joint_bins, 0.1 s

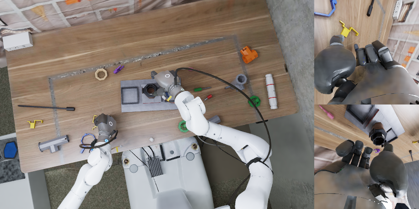R joints -21 -37 -48 -123 -48 -46 57, 569 -32 194, 3 24 -97, -98 18 1, 62, tips -58 -124 241, -56 -199 240, -11 -127 172, 11 -127 167, 23 -134 139. L joints 60 62 25 -128 82 -4 -43, 463 268 57, 28 64 -72, 92 -38 1, 39, tips -74 141 220, -75 193 222, -32 148 127, -13 151 125, 2 166 111. Camera 290 20 1384, 16 -3 -99, -21 -98 0

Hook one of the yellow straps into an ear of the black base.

128 128 128 128 128 128 128 170 128 128 128 128 128 128 128 128 128 128 128 128 128 128 128 129 129 128 128 129 129 129 108 128 128 128 128 128 128 128 128 128 128 128 128 128 128 128
